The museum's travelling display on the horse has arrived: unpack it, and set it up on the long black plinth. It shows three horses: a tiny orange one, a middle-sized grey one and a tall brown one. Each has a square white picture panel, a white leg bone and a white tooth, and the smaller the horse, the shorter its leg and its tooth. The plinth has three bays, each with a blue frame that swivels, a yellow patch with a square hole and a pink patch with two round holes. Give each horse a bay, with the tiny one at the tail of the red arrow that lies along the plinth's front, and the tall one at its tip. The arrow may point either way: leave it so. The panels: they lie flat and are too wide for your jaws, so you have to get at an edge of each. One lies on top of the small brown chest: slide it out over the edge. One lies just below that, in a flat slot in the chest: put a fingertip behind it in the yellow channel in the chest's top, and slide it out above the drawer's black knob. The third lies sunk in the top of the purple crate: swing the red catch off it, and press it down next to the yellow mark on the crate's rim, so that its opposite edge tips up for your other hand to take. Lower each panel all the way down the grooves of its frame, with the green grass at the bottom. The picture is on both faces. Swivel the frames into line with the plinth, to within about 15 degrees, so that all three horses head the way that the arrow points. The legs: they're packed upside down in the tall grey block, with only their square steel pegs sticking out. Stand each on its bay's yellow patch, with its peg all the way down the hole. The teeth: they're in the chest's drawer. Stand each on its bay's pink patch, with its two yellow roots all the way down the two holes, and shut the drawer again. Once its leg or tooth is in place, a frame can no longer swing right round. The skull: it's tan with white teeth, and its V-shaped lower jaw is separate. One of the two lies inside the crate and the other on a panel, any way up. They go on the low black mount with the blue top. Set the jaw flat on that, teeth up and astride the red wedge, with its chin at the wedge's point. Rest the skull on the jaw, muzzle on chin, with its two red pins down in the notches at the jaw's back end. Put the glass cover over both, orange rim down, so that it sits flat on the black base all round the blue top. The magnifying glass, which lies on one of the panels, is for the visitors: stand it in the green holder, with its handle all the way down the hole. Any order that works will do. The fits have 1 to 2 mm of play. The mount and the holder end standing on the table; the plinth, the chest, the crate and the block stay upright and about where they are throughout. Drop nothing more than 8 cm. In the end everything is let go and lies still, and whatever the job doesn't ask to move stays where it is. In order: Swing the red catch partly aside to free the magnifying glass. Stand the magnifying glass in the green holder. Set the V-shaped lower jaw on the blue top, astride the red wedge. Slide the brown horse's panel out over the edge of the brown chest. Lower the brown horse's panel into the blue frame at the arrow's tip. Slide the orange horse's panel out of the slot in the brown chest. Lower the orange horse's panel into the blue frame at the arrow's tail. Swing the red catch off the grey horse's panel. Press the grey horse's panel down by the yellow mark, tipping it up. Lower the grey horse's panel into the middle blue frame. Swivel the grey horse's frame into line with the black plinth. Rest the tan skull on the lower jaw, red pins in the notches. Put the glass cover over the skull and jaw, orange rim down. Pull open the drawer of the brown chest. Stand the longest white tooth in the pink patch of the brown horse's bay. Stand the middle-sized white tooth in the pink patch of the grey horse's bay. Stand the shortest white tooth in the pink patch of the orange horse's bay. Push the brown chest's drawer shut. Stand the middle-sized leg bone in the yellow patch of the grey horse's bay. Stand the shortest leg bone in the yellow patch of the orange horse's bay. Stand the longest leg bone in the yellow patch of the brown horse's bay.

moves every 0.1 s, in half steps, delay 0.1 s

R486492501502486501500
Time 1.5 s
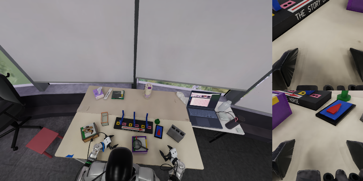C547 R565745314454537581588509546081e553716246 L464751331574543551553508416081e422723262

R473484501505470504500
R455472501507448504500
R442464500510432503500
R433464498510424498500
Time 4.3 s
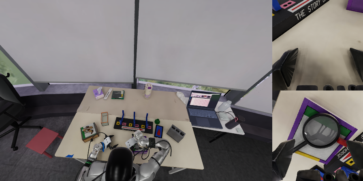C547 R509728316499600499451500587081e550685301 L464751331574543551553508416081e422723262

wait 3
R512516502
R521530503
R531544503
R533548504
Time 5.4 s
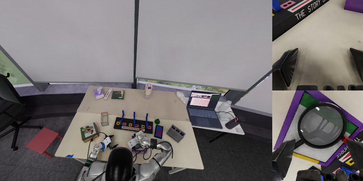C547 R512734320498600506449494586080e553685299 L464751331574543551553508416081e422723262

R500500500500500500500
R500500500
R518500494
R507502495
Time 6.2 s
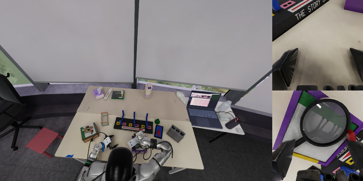C547 R512735320498600506450494586080e553684298 L464751331574543551553508416081e422723262

R498492496497486500500
R495482496497472500500
R493466496497450497500
R491456495500434497500
R488460492498420496500e501458496
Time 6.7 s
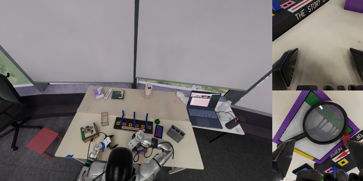C547 R511731320497600506433494574080e554682298 L464751331574543551553508416081e422723262

R485470493495416496500e493462502
R486494488490416494500
R486512486490418494500
R489514491492434494500
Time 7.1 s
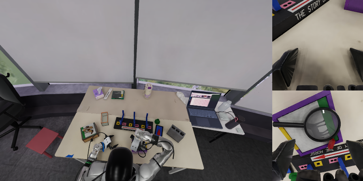C547 R509726320497600504408496539080e553677298 L464751331574543551553508416081e422723262

R495514496494450495500
R500510497495474496500e488488508
R501506498498488499500e495486503
R501504498
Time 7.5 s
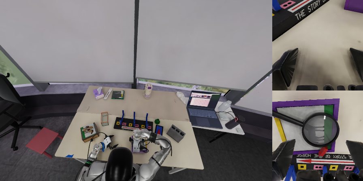C547 R507728319500600500400500505080e550677301 L464751331574543551553508416081e422723262

R503504497
hold
hold
hold
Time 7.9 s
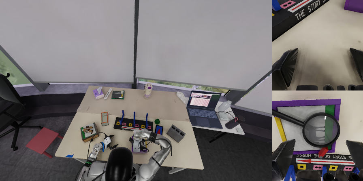C547 R508728318500600500400500504080e550676301 L464751331574543551553508416081e422723262

hold
R497516500
R496534502497502503500
R497540503
R499536504
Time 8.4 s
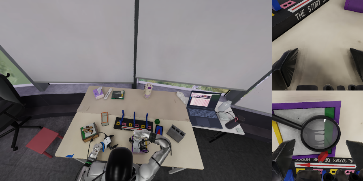C547 R507731318498600498400499504080e550677301 L464751331574543551553508416081e422723262

R499520502
R499510502e496494502
Re496490502
hold
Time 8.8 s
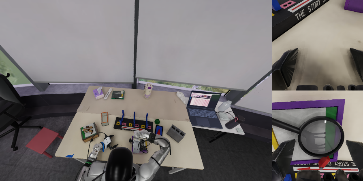C547 R507735319498600499400498505080e550679302 L464751331574543551553508416081e422723262

hold
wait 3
R499498502503498500500
hold
hold
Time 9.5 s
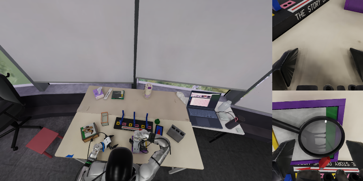C547 R507735318498600499400498505080e549678302 L464751331574543551553508416081e422723262

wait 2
R500504500
R500510500
R500514500
R500516497
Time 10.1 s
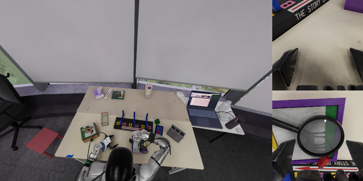C547 R507735319498600500400498505080e549678302 L464751331574543551553508416081e422723262

R501512498
R501506498
R501504498
R500504497
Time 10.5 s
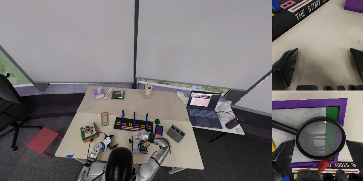C547 R507737319498600500400498504080e549679302 L464751331574543551553508416081e422723262

R501504498
R503504497
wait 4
R500502500
R500506500
R500504500
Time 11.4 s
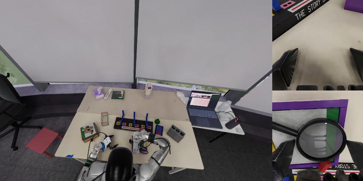C547 R507738318498600499400498505080e549680302 L464751331574543551553508416081e422723262

hold
hold
hold
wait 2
R500500500500500500460
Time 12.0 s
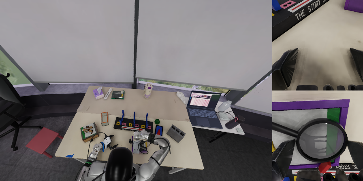C547 R507738318498600500400498504080e549680302 L464751331574543551553508416081e422723262

R500500500500500500460
R500500500500500500460
R500500500500500500460
R500500500500500500460
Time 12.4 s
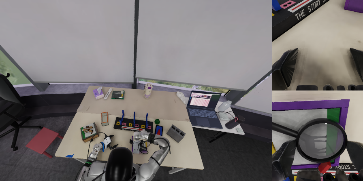C547 R507738318498600500400498504075e549680302 L464751331574543551553508416081e422723262

R500476500
R500450500
R491424513503506508490
R479414524507510516490
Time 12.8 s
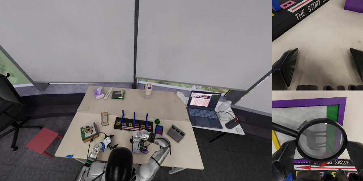C547 R507733319498600501400498506075e550677302 L464751331574543551553508416081e422723262

R467418548514518530490
R459424567519524542490
R458428580525530548490
R460424587527532549490
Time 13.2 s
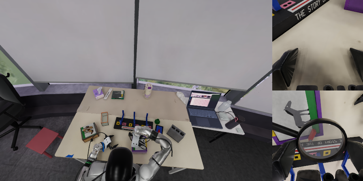C547 R502720328482598510403480515075e550673300 L464751331574543551553508416081e422723262

R472424592531534547490
R482424598532534546490
R498428601536536544490
R511434601535536543490
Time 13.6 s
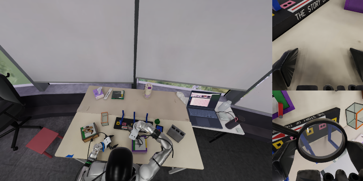C547 R497709343460586531417452528075e551673299 L464751331574543551553508416081e422723262

R528438600539538541490
R542440599541538538490
R559448595542540533490
R568452590542540531490
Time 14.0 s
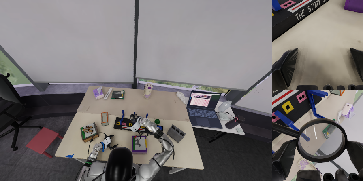C547 R502702360452567557438428532075e553675298 L464751331574543551553508416081e422723262

R586462581543542526490
R597468572544542522490
R607480560544540516490e520538480
R612486551545540512490e517540480
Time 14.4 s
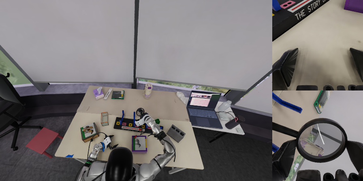C547 R516700373461545581457414528075e556680295 L464751331574543551553508416081e422723262

R618490537546540508490
R621490527547538503490
R623506513542536497490
R622514504539536494490
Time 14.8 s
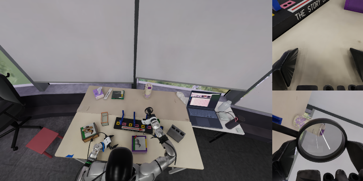C547 R536705379481524595467407517075e559687291 L464751331574543551553508416081e422723262

R621522493537534490490
R617530486534532487490
R581532488525522490490
R552530494516514493490
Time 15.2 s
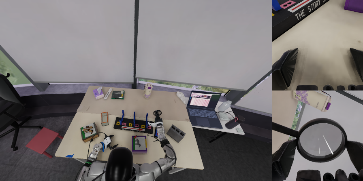C547 R556713377501507600465407506075e560694288 L464751331574543551553508416081e422723262

R527514499510508495490
R516500500507504495490
R508490499505502497490
R506492500
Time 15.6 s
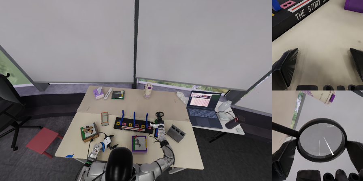C547 R560716377505502600463407503075e559697288 L464751331574543551553508416081e422723262

R504492498
R503492500
R506492500
R503494500
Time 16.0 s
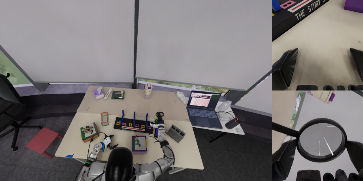C547 R561716377505501600463407503075e559697288 L464751331574543551553508416081e422723262

R503494500
R503496500
hold
hold
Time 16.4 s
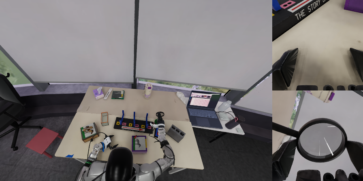C547 R561716377506500600462407502075e559697288 L464751331574543551553508416081e422723262

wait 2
R501502498500502500490
R500504497500504500490
R498506496500506500490
R497508497
R496512499
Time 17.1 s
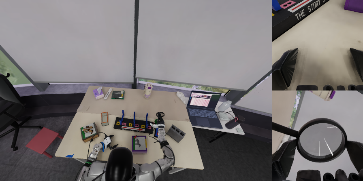C547 R562716376508500600462407503075e559698288 L464751331574543551553508416081e422723262

R497514500
R497516503
R500516503
R497514503
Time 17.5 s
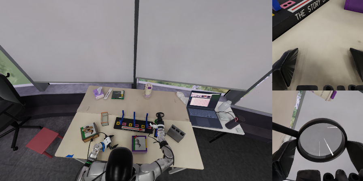C547 R561718376509500600463407503075e558699288 L464751331574543551553508416081e422723262

R497510500
R496508499
R496506499
R497506500
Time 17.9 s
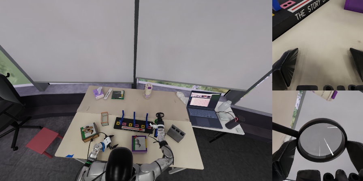C547 R562719377509499600463407503075e558700289 L464751331574543551553508416081e422723262

R497506500
R497504500
R497502500
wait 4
R500518500500502500490 L486488517506492502500
R500538500 L473476535510486503500
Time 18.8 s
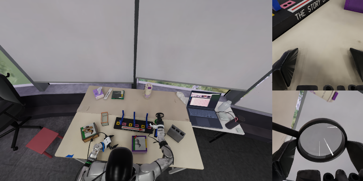C547 R561720377508500600463407503075e557700289 L463751331574543551554508416081e422723262

R503544500 L451456564518474507500
R504540498 L437442583523466509500
R504522498 L426434590525462511500
R505510497 L422432589525460511500
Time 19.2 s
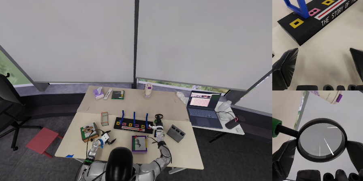C547 R561726377509500600463407503075e555704290 L456743342563540566565519426081e421723265

R504502498 L417428582526458509500
L413426578526456509500
R501502498498500499514 L406422570526456509500
R501502498498500499507 L403418565526456506500
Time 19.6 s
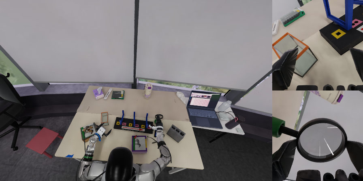C547 R561727377509500600463407503075e555704290 L442731356543530585579532448081e421722271

R502502488498500499505 L401416555526454504500
R501502477 L399414551526454504500
R496502471 L397412541524452502500
R493500471 L395412534526452501500
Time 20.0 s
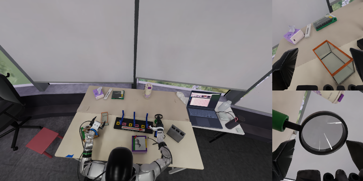C547 R562727374509500600462408504080e556703288 L427716367519516597589539476081e421721278

R491498464 L394412523525452498500
R494498458 L392410519524450497500
R492496472 L391412507524450494500
R493494489 L391416499525450492500
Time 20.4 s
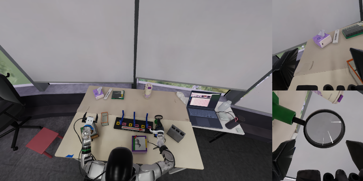C547 R561728367509501600461408505080e559702283 L410701371492502600592538507081e421719284

R497494500 L388420489525448490500
L389422482523448488500
L391430470523446485500
L392436463523446483500
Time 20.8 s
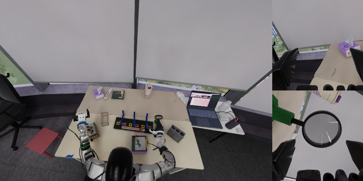C547 R561727367509501600462408504080e560702283 L391688370462489592588528539081e422716291

L394446455522446480490
L395456447521446476490
L400470439519444472495
L407480434519444469500
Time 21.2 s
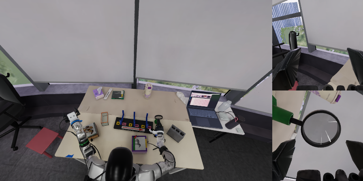C547 R561727367509500600462407504080e560702283 L375680364437485576575512565072e423712297

L418500430517444462494
L426512429517446459494
L441532431513448454490
L455550436509450450493
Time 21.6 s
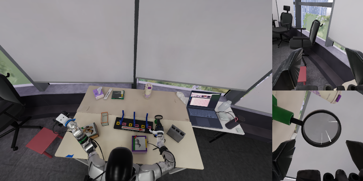C547 R561727367509500600462407504080e560702282 L358679350410498544544484588065e425706304

L476566445504454446500
L491576453502460442500
L513582466499466439494
L529586475497472439494
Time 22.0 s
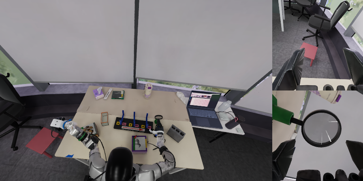C547 R561727367509501600462407504080e560702282 L353690340406526521513471595060e428701309

L550584490494480439491
L562580498491486440493
L577570511488494443500
L586564516487500444500
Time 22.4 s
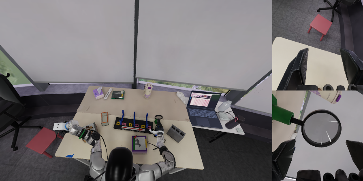C547 R561727367509501600462407504080e560702282 L362709336425565505484474595048e432694314

L597552525486506446500
L600542527484512447500
L607528531483520452500
L610520531484524454500
